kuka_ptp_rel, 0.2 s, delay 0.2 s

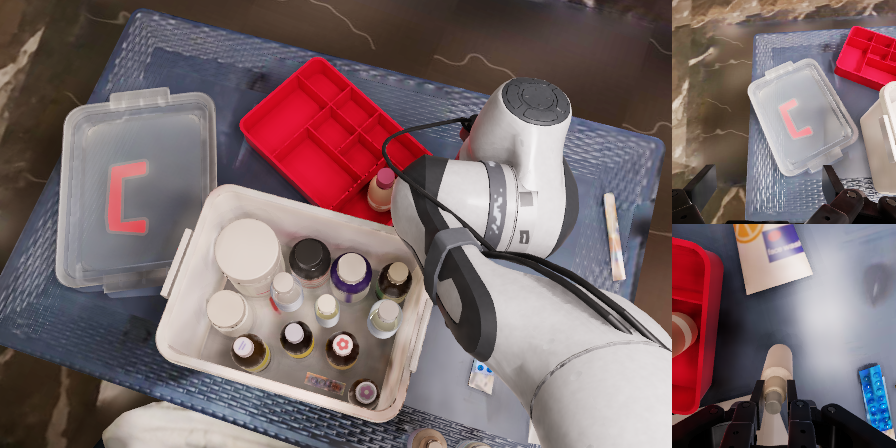R joints 9 30 8 -102 1 125 29, 600 -168 103, -13 4 -99, -26 -97 -1, 21. L joints 4 -65 6 -161 2 126 9, 351 401 397, 50 -1 -86, -3 -100 -1, 88. Camera 297 -89 999, 29 9 -95, 31 -95 0

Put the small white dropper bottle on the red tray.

R: PTP_REL {A1 0.72, A2 -0.08, A3 -0.13, A4 1.65, A5 0.16, A6 -1.67, A7 0.49}
R: GRIP(0.5)
